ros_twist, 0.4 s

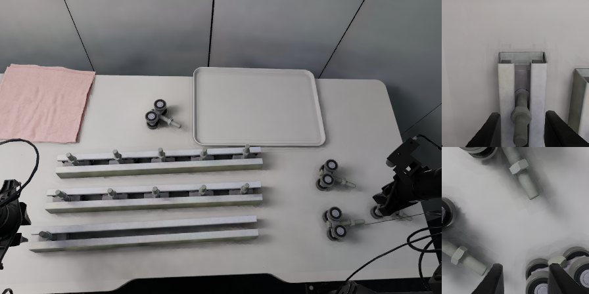R 243 -442 107, 14 16 -98, 60 -80 -4, 29. L 168 365 125, -3 -1 -100, 100 5 -3, 30. Camera 28 22 843, 42 -9 -90, -3 -100 9

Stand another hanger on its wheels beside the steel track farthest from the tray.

right_twist: {linear: {x: -0.014, y: -0.112, z: -0.010}, angular: {x: 0.06, y: -0.01, z: 0.18}}
right_gripper: {position: 0.030}
left_twist: {linear: {x: 0.000, y: 0.000, z: 0.000}, angular: {x: 0.00, y: 0.00, z: 0.00}}
left_gripper: {position: 0.030}
